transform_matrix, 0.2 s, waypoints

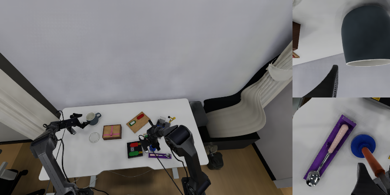R 281 -122 94, 0 -1 -100, 90 43 0, 33. L 527 400 111, 56 -53 -64, 69 72 1, 99. Camera -44 -66 1058, 61 -4 -79, -9 -100 -2
right matrix: -0.428 0.904 0.000 0.281 0.904 0.428 -0.007 -0.122 -0.006 -0.003 -1.000 0.094; gripper: 0.033
left matrix: -0.462 0.689 0.558 0.527 0.445 0.724 -0.526 0.400 -0.767 0.005 -0.642 0.111; gripper: 0.099

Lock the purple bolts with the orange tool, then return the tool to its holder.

right matrix: -0.408 0.913 -0.002 0.282 0.913 0.408 -0.003 -0.123 -0.002 -0.003 -1.000 0.082; gripper: 0.032
